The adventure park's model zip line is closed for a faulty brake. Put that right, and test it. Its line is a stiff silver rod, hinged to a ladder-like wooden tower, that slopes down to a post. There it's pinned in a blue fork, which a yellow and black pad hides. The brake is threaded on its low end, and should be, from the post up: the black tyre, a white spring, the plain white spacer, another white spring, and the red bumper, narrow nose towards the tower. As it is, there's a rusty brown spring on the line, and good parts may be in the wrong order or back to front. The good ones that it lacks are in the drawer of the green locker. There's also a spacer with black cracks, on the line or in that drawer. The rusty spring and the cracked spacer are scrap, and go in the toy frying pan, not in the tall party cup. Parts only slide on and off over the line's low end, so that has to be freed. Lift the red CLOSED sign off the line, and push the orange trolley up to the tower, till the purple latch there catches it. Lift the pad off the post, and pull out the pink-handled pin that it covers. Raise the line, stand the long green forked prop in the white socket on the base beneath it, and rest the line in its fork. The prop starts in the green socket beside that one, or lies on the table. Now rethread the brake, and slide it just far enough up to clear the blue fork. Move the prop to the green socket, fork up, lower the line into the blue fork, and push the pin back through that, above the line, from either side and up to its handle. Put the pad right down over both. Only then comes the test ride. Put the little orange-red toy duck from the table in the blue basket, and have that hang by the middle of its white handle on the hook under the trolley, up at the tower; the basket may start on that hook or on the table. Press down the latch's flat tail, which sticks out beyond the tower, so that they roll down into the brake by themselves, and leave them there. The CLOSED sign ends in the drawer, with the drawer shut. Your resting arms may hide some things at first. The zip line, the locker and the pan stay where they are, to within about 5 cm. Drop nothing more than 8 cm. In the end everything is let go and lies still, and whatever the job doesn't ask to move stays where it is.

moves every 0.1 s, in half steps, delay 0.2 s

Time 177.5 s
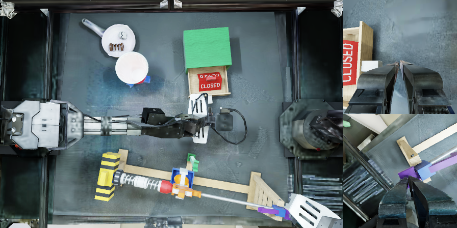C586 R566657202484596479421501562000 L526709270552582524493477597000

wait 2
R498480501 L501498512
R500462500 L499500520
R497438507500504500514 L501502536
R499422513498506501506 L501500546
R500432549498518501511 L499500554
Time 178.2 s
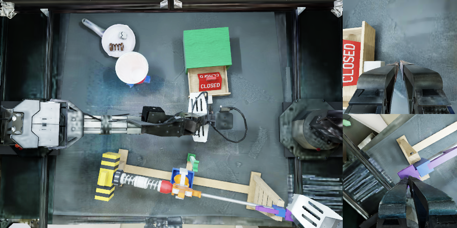C586 R567653203485597479421501562003 L526709272552582524493477597000

R502448579498530501507 L498500563
R502460604498540501519 L495500569
R502468611500544503514 L495500572
R503478605501540502517 L498498560
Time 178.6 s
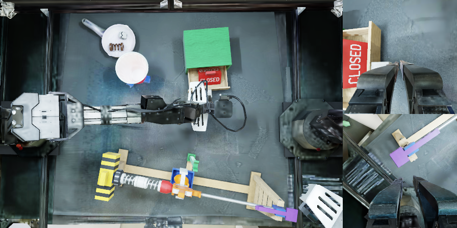C586 R568643214482597481430501572019 L525709282552582523493477597000

R505486597502538499511 L499500550
R504492571500528497510 L503498535
R501496550502520499505 L504498529
R500500524502508499500 L506496525
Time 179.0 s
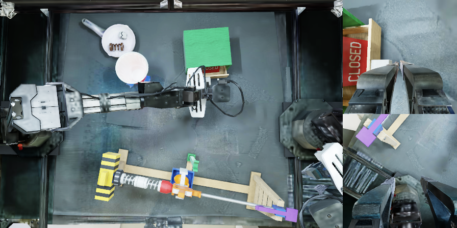C586 R569639231477596485448501586038 L524710290552582524493477597000

R500504510 L506496525
R498506504 L508496519
R497506502 L508496511
R497504502 L509494509
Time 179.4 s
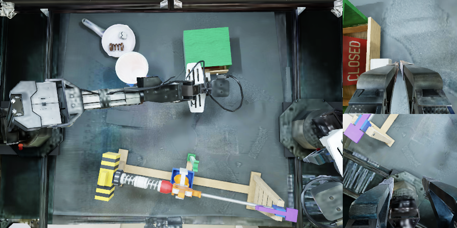C586 R569638234476596486451500587040 L523710293551583523493477597000

R498504501 L508496504
R496504501 L507496507
R498504501 L507494507
L505496507
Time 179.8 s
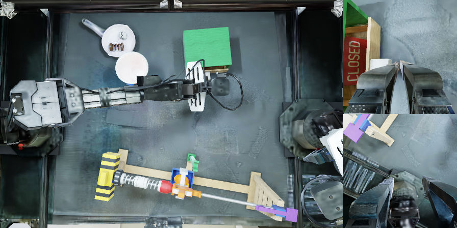C586 R569638234476596486451500587040 L524710294551583523493477597000

L503496505
L501500504
L501500504
L501500504
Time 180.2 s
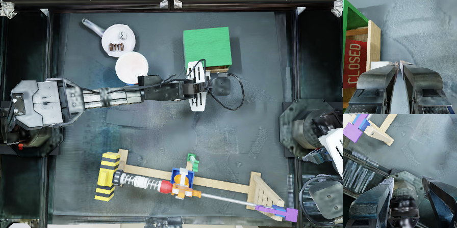C586 R569639234477596487451500587040 L525709294552582523493477597000

L501498504
hold
hold
hold
L498500504
L498498504
L498500504
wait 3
L495484486
L493468469
L473436448499498498514
L459406428499500498508
L441386419499504498512
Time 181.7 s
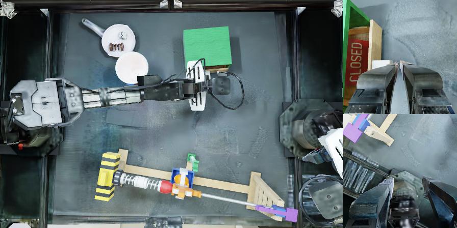C586 R569639234477596487451500587040 L523708294551582525491477597001

L425382418496506498506
L401392426489502498514
L387400433482498498510
L377412433476498500514
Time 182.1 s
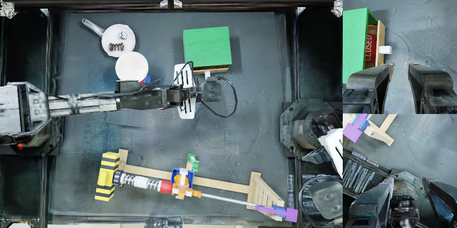C586 R569639234477596487451500587040 L511687286552582524490479597018

L372418433473498500509
L384430440476498500511
L396440446477498502507
L423466457483500504506
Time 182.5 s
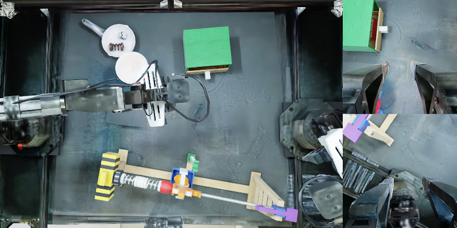C586 R569639234477596487451500587040 L493672279554583516486491599032

L446484465488502504500
L469500473493504505500
L485510479496504505500
L493516480496504505500
